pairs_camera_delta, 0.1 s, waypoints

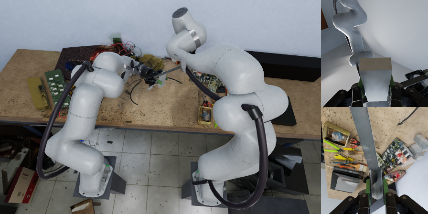R 194 -264 1027, 33 38 87, -33 -81 48, 23. L 16 -156 1038, 71 41 -57, 68 -61 41, 42. Camera 1109, 2 -49 -87

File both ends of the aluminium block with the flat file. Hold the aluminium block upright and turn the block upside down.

R: position x=-57 y=+11 z=+3 rotation rx=+0.3 ry=-0.4 rz=-3.0 grip=-23 | L: position x=+0 y=-1 z=-2 rotation rx=-0.6 ry=-0.2 rz=+0.2 grip=-40
